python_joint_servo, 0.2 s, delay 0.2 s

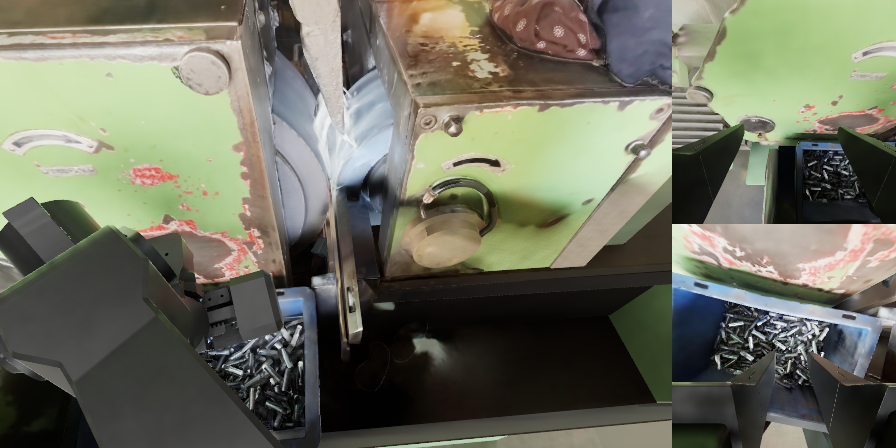R joints 44 115 98 -57 14 30, 348 36 235, 36 2 -93, 21 -98 6, 28. L joints 0 69 73 -43 1 0, 354 250 411, 78 -1 -63, -1 -100 1, 86. Camera 179 -101 640, 60 -5 -80, -8 -100 0
right.servo_j([0.775, 2.009, 1.709, -0.989, 0.241, 0.520])
right.gripper.move(0.028)
left.servo_j([0.006, 1.209, 1.280, -0.747, 0.018, 0.006])
left.gripper.move(0.086)

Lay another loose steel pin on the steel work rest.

right.servo_j([0.783, 2.038, 1.692, -0.933, 0.225, 0.513])
